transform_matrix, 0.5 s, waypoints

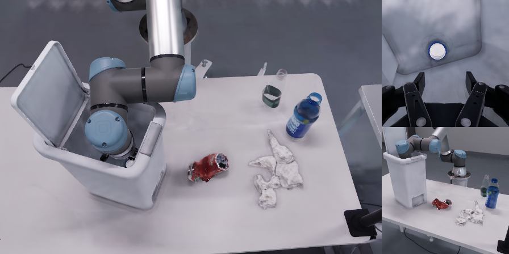R 586 168 110, -22 -16 -96, -8 -98 18, 61. Camera 858 488 953, -44 -20 -88, -42 91 0
matrix: 0.972 -0.080 -0.222 0.586 -0.117 -0.980 -0.158 0.168 -0.205 0.180 -0.962 0.110; gripper: 0.061

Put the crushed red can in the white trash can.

matrix: 0.988 -0.137 -0.076 0.598 -0.141 -0.989 -0.054 0.181 -0.068 0.064 -0.996 0.268; gripper: 0.062
